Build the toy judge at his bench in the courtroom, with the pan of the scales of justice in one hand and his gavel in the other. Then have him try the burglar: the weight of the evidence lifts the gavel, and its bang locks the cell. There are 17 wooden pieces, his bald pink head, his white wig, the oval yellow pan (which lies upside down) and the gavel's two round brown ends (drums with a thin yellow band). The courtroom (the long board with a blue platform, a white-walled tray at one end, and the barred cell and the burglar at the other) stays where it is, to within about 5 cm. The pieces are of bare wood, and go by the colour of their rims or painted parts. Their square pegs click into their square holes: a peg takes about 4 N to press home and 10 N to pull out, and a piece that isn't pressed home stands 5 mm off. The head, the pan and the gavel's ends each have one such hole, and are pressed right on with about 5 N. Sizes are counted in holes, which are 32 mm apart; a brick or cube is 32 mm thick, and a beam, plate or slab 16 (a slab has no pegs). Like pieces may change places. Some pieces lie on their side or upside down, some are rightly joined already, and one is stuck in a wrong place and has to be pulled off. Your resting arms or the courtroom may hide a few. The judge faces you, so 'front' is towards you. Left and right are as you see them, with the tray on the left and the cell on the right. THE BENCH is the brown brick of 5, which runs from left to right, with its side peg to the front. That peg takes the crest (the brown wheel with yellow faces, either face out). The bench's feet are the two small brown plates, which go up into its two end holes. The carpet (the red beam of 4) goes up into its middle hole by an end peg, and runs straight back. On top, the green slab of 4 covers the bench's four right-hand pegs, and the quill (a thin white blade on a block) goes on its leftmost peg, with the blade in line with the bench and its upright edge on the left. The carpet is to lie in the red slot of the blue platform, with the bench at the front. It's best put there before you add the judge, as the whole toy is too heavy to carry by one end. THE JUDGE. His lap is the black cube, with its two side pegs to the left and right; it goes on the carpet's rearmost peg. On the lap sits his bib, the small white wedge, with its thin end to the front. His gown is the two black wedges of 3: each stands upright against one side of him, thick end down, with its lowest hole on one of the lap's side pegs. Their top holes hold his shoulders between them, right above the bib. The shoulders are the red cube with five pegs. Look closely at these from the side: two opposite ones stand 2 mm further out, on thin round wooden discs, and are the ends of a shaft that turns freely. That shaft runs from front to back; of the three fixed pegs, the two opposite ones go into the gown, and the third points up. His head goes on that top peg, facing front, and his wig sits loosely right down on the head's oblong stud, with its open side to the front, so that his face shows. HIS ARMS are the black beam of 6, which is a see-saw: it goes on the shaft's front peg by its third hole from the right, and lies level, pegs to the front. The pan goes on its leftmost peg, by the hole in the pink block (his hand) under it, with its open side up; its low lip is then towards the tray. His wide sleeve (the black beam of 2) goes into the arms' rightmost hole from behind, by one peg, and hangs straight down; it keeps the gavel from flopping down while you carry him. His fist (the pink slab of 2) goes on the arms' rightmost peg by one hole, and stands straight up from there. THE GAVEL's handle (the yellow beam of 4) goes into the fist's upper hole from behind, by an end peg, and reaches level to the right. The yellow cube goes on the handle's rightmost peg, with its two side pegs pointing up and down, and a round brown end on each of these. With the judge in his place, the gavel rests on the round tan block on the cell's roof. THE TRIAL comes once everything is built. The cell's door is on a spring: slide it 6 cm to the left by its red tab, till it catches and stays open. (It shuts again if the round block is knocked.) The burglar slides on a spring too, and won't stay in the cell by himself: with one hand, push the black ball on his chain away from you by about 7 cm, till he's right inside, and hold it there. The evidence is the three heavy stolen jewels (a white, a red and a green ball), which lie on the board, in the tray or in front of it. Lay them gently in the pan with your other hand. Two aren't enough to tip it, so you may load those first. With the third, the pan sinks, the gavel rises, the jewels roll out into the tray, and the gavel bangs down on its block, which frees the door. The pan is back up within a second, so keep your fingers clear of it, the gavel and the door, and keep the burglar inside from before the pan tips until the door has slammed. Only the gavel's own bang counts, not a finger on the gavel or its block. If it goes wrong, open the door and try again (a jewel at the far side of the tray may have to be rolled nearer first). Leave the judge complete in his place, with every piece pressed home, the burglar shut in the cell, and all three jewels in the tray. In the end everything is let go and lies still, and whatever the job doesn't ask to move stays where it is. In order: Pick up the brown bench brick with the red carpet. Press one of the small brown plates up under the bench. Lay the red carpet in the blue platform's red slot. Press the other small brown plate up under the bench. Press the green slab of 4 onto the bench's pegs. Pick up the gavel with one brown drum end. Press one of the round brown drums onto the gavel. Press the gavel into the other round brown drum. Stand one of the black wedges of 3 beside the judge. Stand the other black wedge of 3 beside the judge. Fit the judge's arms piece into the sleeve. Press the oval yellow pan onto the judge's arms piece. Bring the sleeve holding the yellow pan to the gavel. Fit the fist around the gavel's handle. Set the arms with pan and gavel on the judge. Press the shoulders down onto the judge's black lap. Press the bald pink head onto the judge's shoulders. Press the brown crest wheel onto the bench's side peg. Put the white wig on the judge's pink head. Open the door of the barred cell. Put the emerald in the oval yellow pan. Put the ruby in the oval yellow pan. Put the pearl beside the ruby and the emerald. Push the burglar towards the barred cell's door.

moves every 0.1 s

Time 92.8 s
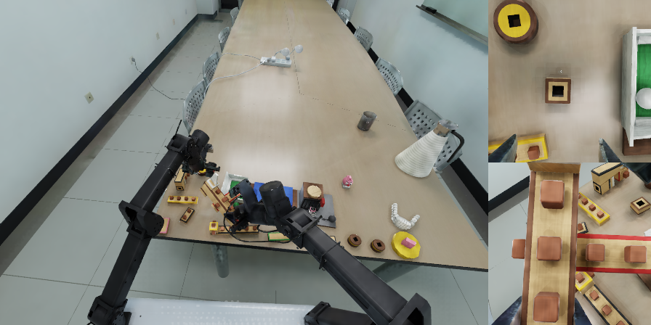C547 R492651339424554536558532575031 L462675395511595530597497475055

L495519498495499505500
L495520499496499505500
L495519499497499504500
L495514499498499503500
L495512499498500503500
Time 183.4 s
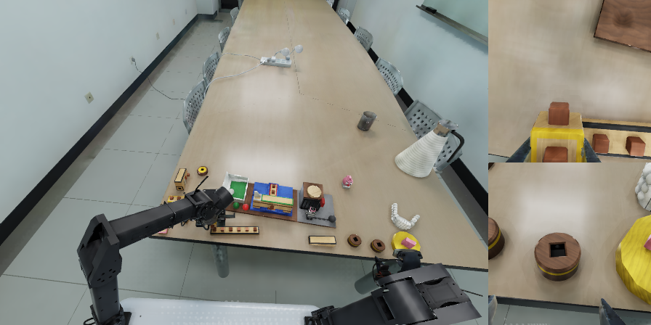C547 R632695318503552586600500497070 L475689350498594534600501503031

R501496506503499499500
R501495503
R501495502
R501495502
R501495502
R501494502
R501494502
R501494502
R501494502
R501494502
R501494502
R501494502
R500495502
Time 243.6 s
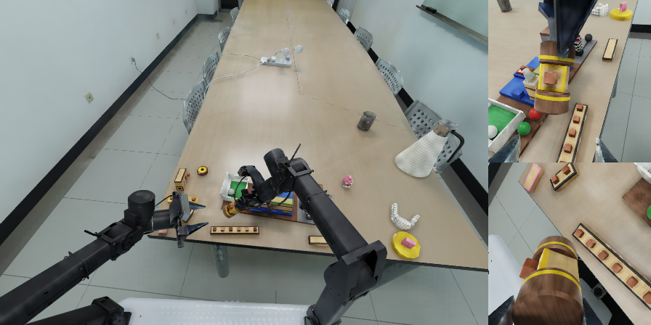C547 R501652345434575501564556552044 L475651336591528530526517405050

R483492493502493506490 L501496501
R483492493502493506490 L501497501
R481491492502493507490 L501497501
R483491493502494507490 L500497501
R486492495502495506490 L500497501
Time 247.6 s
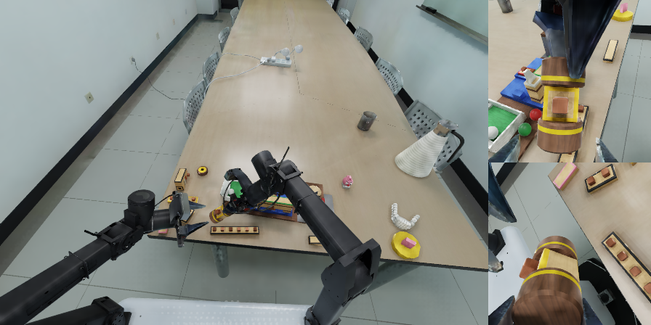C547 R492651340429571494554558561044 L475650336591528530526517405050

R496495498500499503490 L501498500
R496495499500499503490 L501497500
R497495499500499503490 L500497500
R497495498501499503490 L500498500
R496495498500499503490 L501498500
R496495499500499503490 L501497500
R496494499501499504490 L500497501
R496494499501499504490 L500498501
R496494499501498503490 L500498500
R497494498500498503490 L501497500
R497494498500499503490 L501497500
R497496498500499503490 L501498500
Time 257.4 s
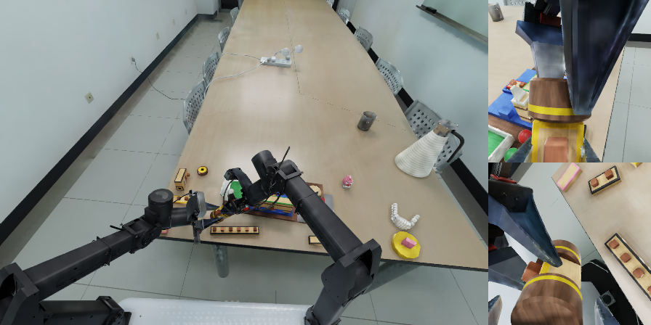C547 R492650340428569494552560561063 L486654339594524526523516404031

R498498500 L499502503
R498498499 L498501503
R498498499 L499502503
R498498499 L499502502
R498499499 L499502502
R498499499 L499502502
R498498500 L499502502
R498498500 L499502502
R498498499 L499501502
R498499499 L499501501
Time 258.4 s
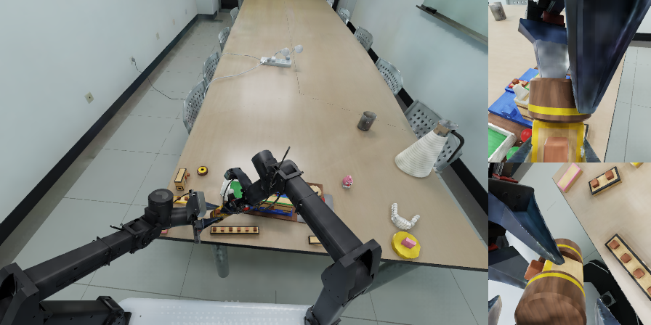C547 R492649340428569494552560561063 L486654340593524527524516404031

R498499499
R498499499
R498499499
R498499499
R498499499
R498499499
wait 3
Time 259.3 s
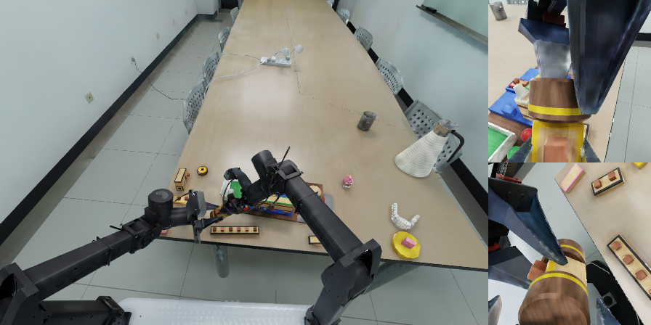C547 R491649340427568494551560562063 L486654340593524527524516404031

R508492501
R517484502500501500500
R526477502500501500486
R529476501499500499486
R526479499499499499491
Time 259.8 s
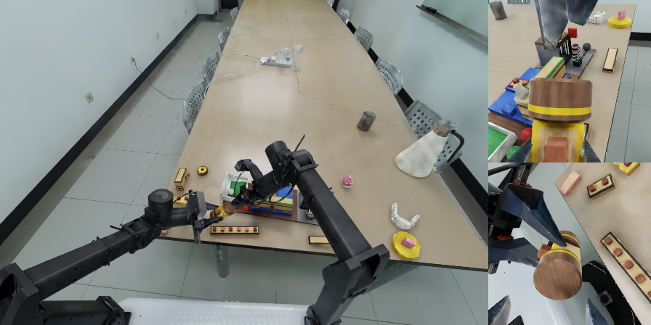C547 R500640342427568496551559562050 L486654340593525527524516404031

R526501500501498493493 L496501505497497501490
R528519503504497487494 L493502509495494502490
R524521505504498486500 L493501509496494502490
R524525505505497485500 L490500513495492503490
R526529505506495484500 L486501517492490504490
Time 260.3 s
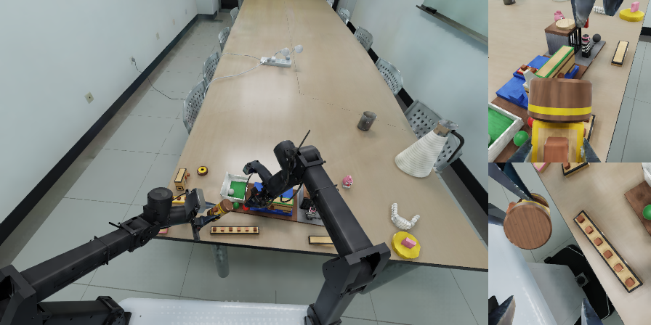C547 R510646343439579497557547568044 L483655344589531533532511406031

R523524504505496486500 L487501514493491503490
R524522504505496486500 L484503514492489503490
R527526504505495484500 L480502516491487504490
R523521503504496486500 L484501514493489503490
R525520503504494485500 L482502513492489503490
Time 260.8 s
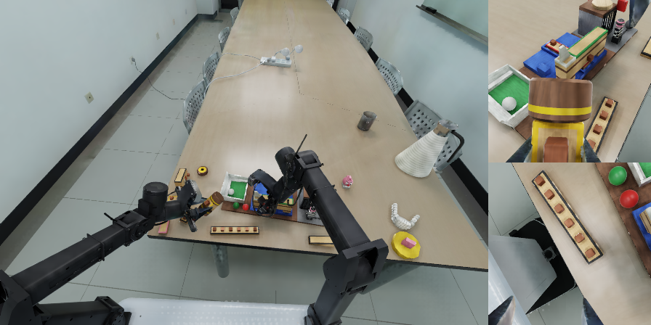C547 R520657344456590498559530575044 L475657350580541544547502412031

R529522502505493483500 L478503514490487504490
R524518501503495486500 L482501512492489503490
R526517501503494486500 L481503511492488503490
R530520500503492484500 L477505513491486504490
R525516499502494487500 L482503511493489503490
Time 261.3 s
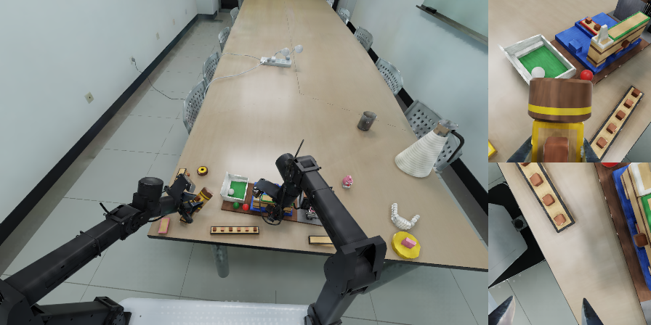C547 R531666344476597497554515583044 L465659355568552552563495423031

R527514499502494486500 L482504512492489503490
R531516498502492483500 L478507515490486504490
R538519497501490480500 L471511519489482505490
R539518497501489479500 L470513519489482506490
R538516496500488479500 L470514520489482506490
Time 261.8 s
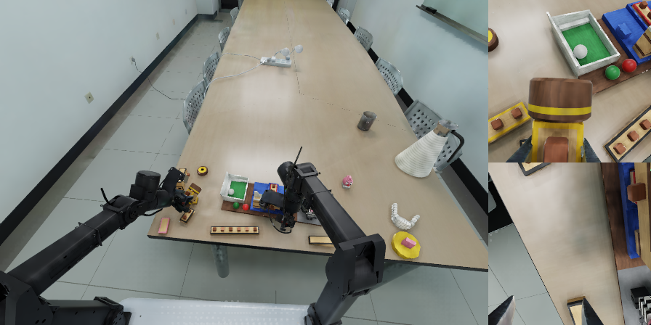C547 R544675342501600497543502590044 L454663363550564558580491441031

R538514495499488480500 L470515520489481506490
R538512494498488480500 L470517521489481506490
R538509494497488480500 L471519522490481506490
R526504496498492486500 L481512515493488503490
R526503495497493487500 L481513514494488503490
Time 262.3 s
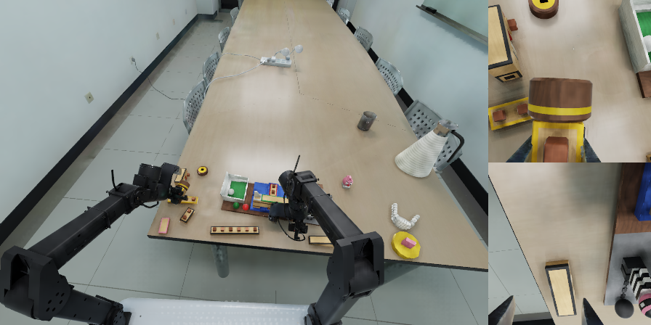C547 R557680340525597496527497596044 L442670371529576558593492464031

R529505493496491485500 L477515518493486504490
R525503494497493486500 L481513514494488504490
R525501495497493486500 L481513511494489504490
R527501494496491485500 L480513513495489504490
R529508493495492486500 L477516514494487505490
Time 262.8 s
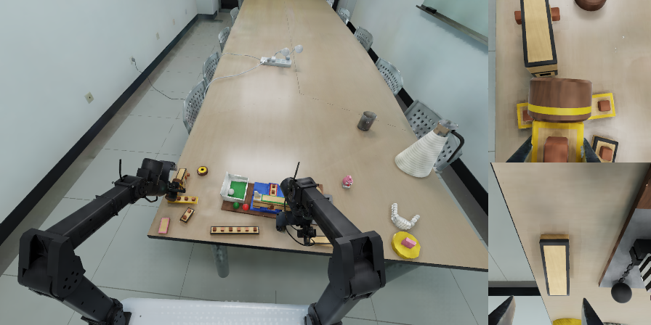C547 R565683338541591495516498599044 L435676377516582555598495479031

R526511495497495490500 L478516511494488505490
R518508498499497494500 L486509506496492503490
R513505500500498495500 L489509504498494503490
R511504499500499496500 L491511504498495502490
R511504499500500496500 L491512505498495502490
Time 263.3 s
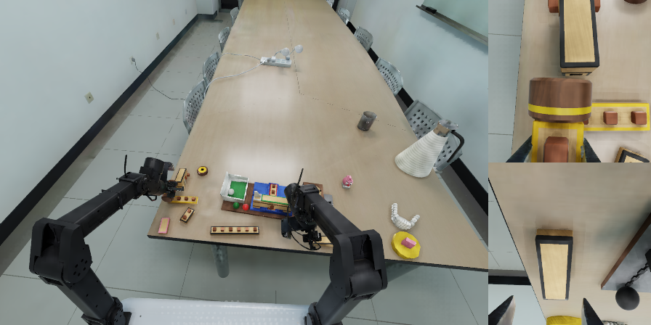C547 R572689337546588495511500599044 L428682380505586551600499491031

R510503499499500497500 L491510505499496502490
R508501499499500497500 L494505504500497501490
R506499498499500496500 L496505503
R505499497499500496500 L498507501
R505498497499500496500 L498510501
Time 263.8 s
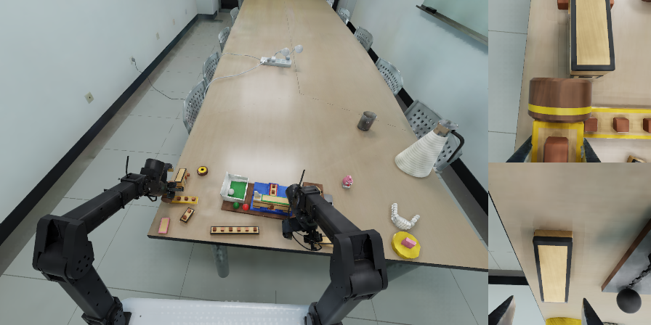C547 R573690337547588495511500599044 L427685381503586550600500493031

R506498498499500497500 L498510501
R506498498499500497500 L498509501
R506498498499500497500 L498505501
R505497498499500497500 L498503501
R505497498499500497500 L498502501
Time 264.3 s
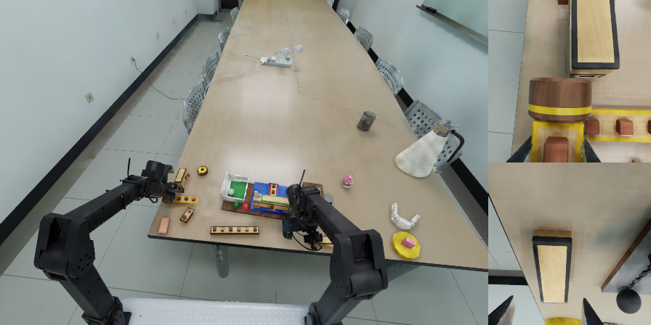C547 R573690337546588495511500599044 L427687381503586550600500494031

R505498497499501497500 L498502501
R505498498499500497500 L498502500
R505497498499500497500 L498502500
R505497498499500497500 L498502501
R505498498499501497500 L498501501
R505498498499501497500 L498501501
R505497498499500497500 L498501501
R505497498499500497500 L498501501
R505498498499500497500 L498501500
R505498498499501497500 L498501500
R505497498499501497500
R505497498499500497500
R505498498499500497500
R505498498499500497500
R505498498499501497500
R505498497499501497500
R505498498499500497500
R505498498499500497500
R505498498499500497500
R505498497499501497500
R505498497499501497500
R505497497499500497500
R505498498499500497500 L500503501499500500490
R505498498499500497500 L500507501497500500490
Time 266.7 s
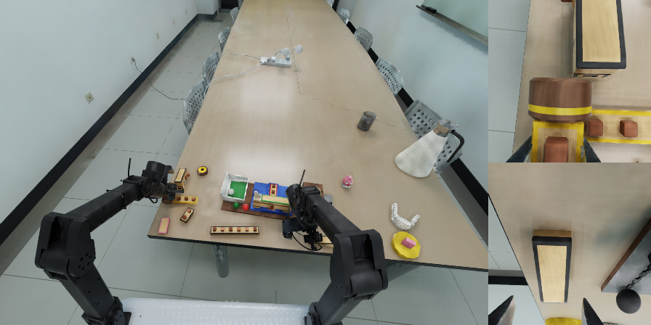C547 R573690337546588495511500599044 L426688381502587550600500495031

R505498497499501497500 L500508500497499499490
R505498497499501497500 L501505500497499499490
R505497497499500497500 L502503500
R505498498499500497500 L502503500
R505498498499500497500 L501501499
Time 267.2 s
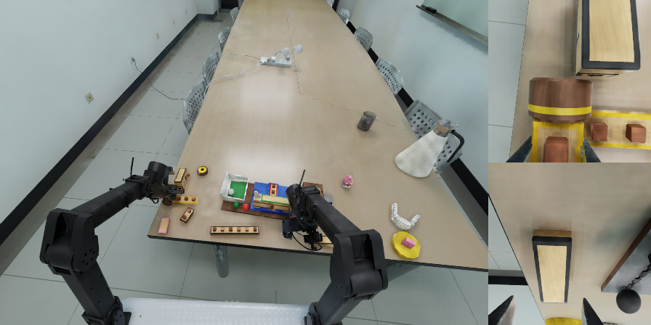C547 R573690337546588495511500599044 L426691381502588547600500496031

R505497498499501497500 L502501500
R505497497499501497500 L502501500
R505498498499500497500 L502502500
R505498498499500497500 L502502500
R505498498499500497500 L502503499
R505497497499501497500 L502503499
R505498497499501497500 L501503500
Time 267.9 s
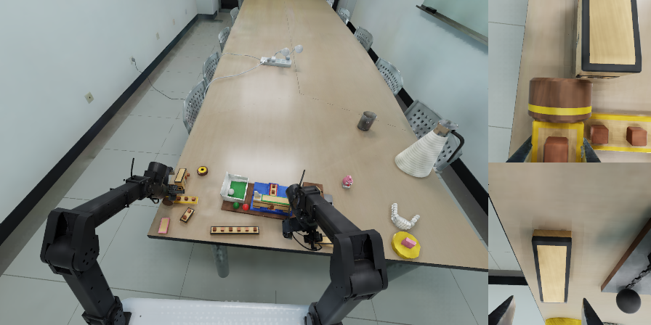C547 R573690337546588495511500599044 L426691382502588548600500496031

R505498498499500497500 L500503498
R505498498499500497500 L499504496
R505498497499500497500 L500504494
R505498497499501497500 L502504492
R505497497499501497500 L503505493497501500490
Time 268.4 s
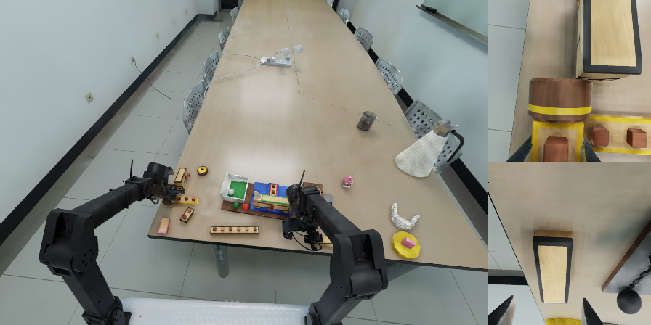C547 R573690337547588495511500599044 L426691382502587549600499496031

R505497498499500497500 L504505495496501500490
R505497498499500497500 L502505496496501500490
R505497498499500497500 L500505498497501500490
R505497498499501497500 L499505496
R505497498499501497500 L499505493
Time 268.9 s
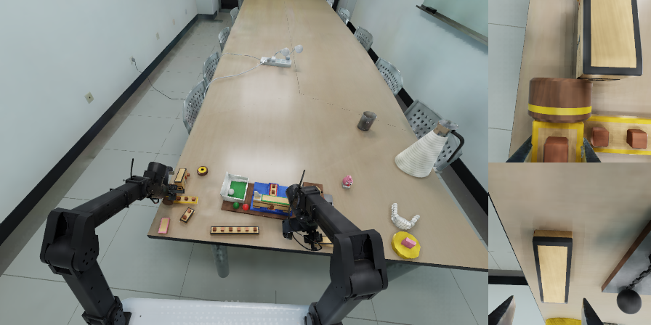C547 R573690337546588495511500599044 L426691382502587549600499496031

R505497498499500497500 L500506492
R505498498499500497500 L502506490497501500490
R505498498499500497500 L503506492496501500490
R505498498499501497500 L504506494496501500490
R505497498499501497500 L502506496496501500490
